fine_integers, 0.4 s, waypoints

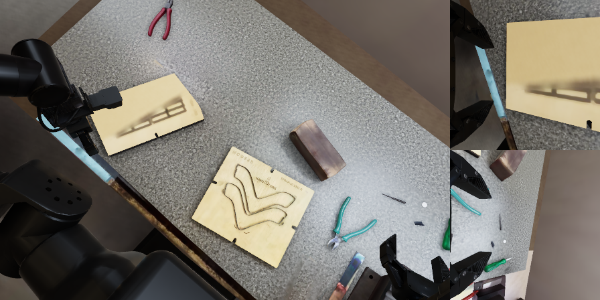R 482 -338 154, 78 21 -59, 28 -96 3, 103. L 89 501 36, -19 7 -98, -32 -95 0, 103. Camera 204 34 930, 16 15 -98, 69 -72 0
48247,-33798,15427,-26853,-3961,-13699,10300,8869,50111,3569,-30506,5054,3146,10300

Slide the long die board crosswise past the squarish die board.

45572,-30555,13282,-26329,-7755,-10971,10300,9013,50059,212,-30500,5054,3142,10271
